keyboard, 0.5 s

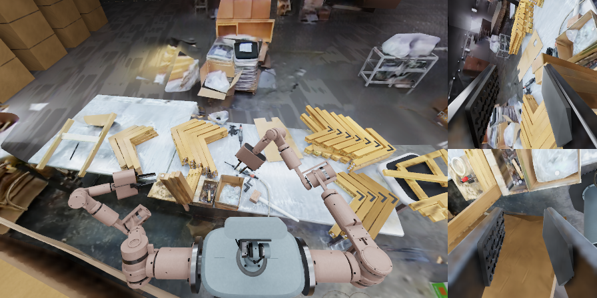R 60 950 628, -48 88 -5, 78 40 -48, 31. L -414 864 528, 85 30 44, -10 90 -41, 35. Camera 1418, -2 77 64, 100 3 0

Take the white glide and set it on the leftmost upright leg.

esc
